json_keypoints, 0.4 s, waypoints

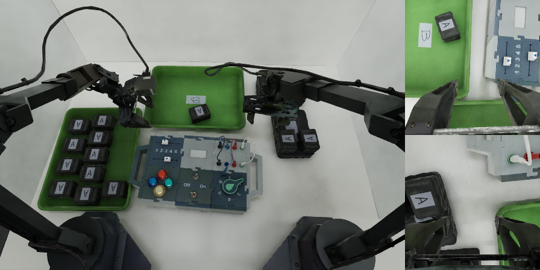R 351 -175 112, 0 -1 -100, 18 98 -1, 66. L 367 185 133, -2 -48 -88, -100 -1 2, 66. Camera -3 0 746, 44 3 -90, 1 -100 -2
{"right": {"points": [351.8, -174.1, 231.8, 343.6, -217.1, 112.1, 359.0, -132.8, 111.5]}, "left": {"points": [369.1, 242.1, 238.6, 324.4, 184.3, 134.2, 410.2, 185.4, 132.1]}}

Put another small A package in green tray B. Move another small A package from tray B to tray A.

{"right": {"points": [316.3, -257.3, 226.2, 316.0, -301.5, 106.5, 315.2, -214.9, 105.8]}, "left": {"points": [440.2, 156.7, 230.4, 397.3, 76.7, 140.8, 483.9, 76.8, 141.1]}}
